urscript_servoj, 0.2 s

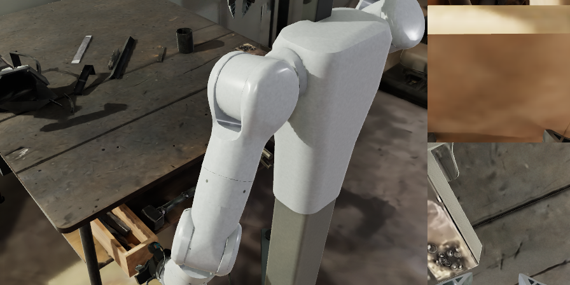R joints 52 -59 -56 -89 24 -31 65, 471 -213 588, 16 -7 -98, 42 91 1, 23. L joints -79 59 132 -54 -45 -26 11, 288 288 30, 80 0 -60, 1 -100 0, 54. Camera -446 660 1107, 60 -51 -62, -65 -76 0
servoj([0.9138, -1.0333, -0.9776, -1.5499, 0.4125, -0.5382, 1.1387]) # right
rq_move(184) # right
servoj([-1.3708, 1.0374, 2.3074, -0.9476, -0.7843, -0.4602, 0.1912]) # left
rq_move(90) # left

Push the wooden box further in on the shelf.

rq_move(185) # right
servoj([-1.3657, 1.0019, 2.2930, -1.0276, -0.7885, -0.4327, 0.2180]) # left
rq_move(85) # left
